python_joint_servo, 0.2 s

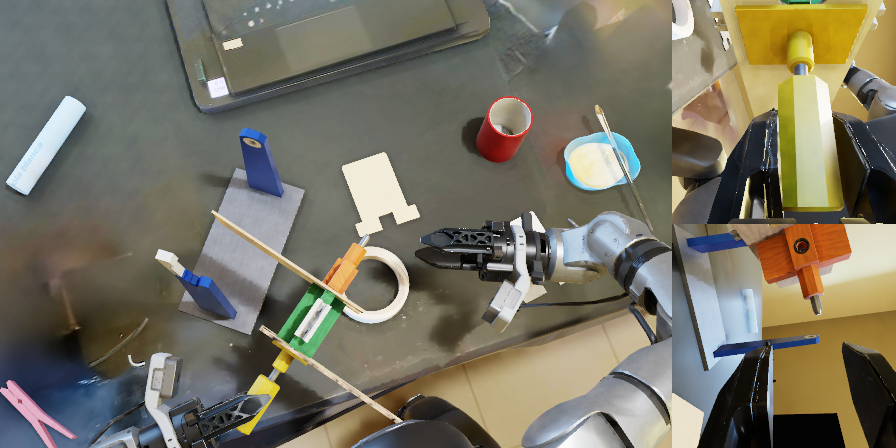R joints -22 -73 47 20 -49 -51 -60, 249 -170 149, 53 85 3, 8 -9 99, 38. L joints -29 60 -27 8 -83 67 -65, 194 72 142, -9 -100 3, -19 4 98, 26. Camera 96 35 979, 26 -15 -95, -49 -87 0
right.servo_j([-0.392, -1.273, 0.814, 0.353, -0.863, -0.883, -1.051])
right.gripper.move(0.038)
left.servo_j([-0.512, 1.046, -0.469, 0.144, -1.454, 1.171, -1.138])
left.gripper.move(0.026)

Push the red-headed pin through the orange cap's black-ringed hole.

right.servo_j([-0.332, -1.303, 0.852, 0.444, -0.703, -1.002, -1.033])
left.servo_j([-0.515, 1.053, -0.457, 0.127, -1.464, 1.170, -1.111])
left.gripper.move(0.000)
